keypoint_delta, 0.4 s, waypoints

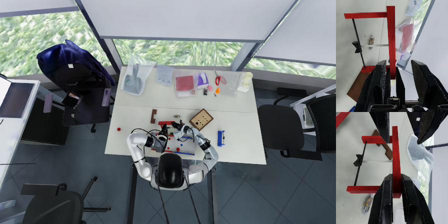R 44 983 245, -77 45 45, -21 -85 49, 10. L -3 971 222, 20 45 87, -17 -86 49, 33. Camera 1122, 1 95 32, 100 -1 0

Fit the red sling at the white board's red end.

R503490506500486512504502501 L502499505498500500497493506
